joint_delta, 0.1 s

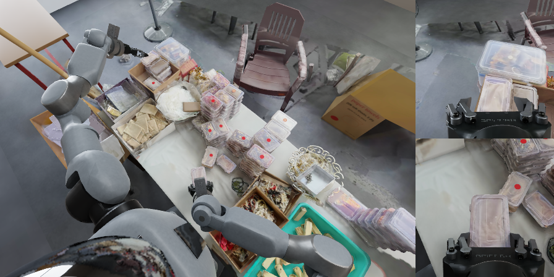R joints -4 77 -80 120 107 -26 66, 235 151 155, 27 41 -87, 84 -55 0, 65. L joints 44 -12 -11 -35 -54 34 36, 481 886 285, 66 23 -72, 32 -95 0, 76. Camera 131 -9 1067, 29 30 -91, 72 -69 0

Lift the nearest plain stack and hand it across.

R500500500501500500500488 L501499500499499502499499
